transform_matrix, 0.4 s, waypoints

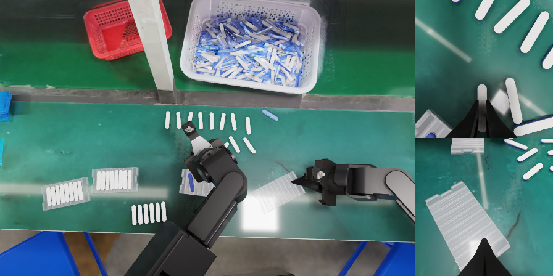R 464 -175 30, 19 72 -67, 97 -25 0, 0. L 562 58 14, 37 20 -90, 48 -88 0, 8. Camera 354 59 896, 28 -3 -96, -10 -99 0
right matrix: 0.169 0.967 0.188 0.464 0.651 -0.253 0.716 -0.175 0.740 0.002 -0.673 0.030; gripper: 0.000
left matrix: 0.795 0.479 0.373 0.562 0.432 -0.878 0.205 0.058 0.426 -0.001 -0.905 0.014; gripper: 0.008

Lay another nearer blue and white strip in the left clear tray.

right matrix: 0.169 0.967 0.188 0.464 0.651 -0.253 0.715 -0.175 0.740 0.001 -0.673 0.030
left matrix: 0.822 0.420 0.385 0.557 0.380 -0.908 0.179 0.060 0.425 -0.001 -0.905 0.052; gripper: 0.003
